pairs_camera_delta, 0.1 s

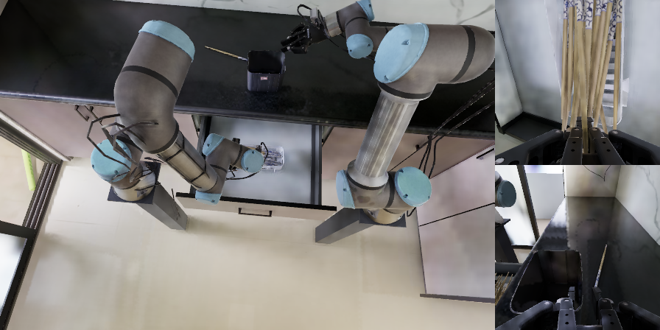R 143 -459 1152, -83 18 53, 3 -93 37, 26. L -76 -53 1247, -31 -13 94, -16 98 9, 5. Camera 1054, 2 -36 -93

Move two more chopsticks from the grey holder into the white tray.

R: position x=+1 y=-1 z=-3 rotation rx=+0.3 ry=-0.2 rz=+0.0 grip=-1 | L: position x=+4 y=+6 z=+5 rotation rx=-11.0 ry=-3.7 rz=-1.4 grip=-5
